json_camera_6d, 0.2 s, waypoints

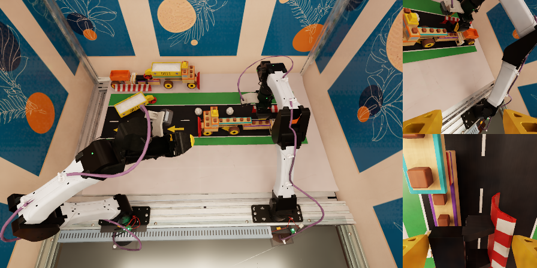R 271 -111 1035, 0 52 85, -2 -85 52, 70. L -48 17 669, 77 -18 62, 62 -4 -78, 48. Camera 943, 0 -50 -87
{"right": {"position": [0.271, -0.111, 1.035], "rotation": [-1.000, 0.018, -0.009, -0.020, -0.854, 0.521], "gripper": 0.070}, "left": {"position": [-0.048, 0.017, 0.669], "rotation": [-0.165, -0.983, -0.074, 0.618, -0.045, -0.785], "gripper": 0.048}}

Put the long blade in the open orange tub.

{"right": {"position": [0.272, -0.095, 1.038], "rotation": [-0.999, 0.045, -0.008, -0.043, -0.865, 0.500], "gripper": 0.029}, "left": {"position": [-0.048, 0.018, 0.669], "rotation": [-0.161, -0.984, -0.074, 0.624, -0.044, -0.780], "gripper": 0.049}}
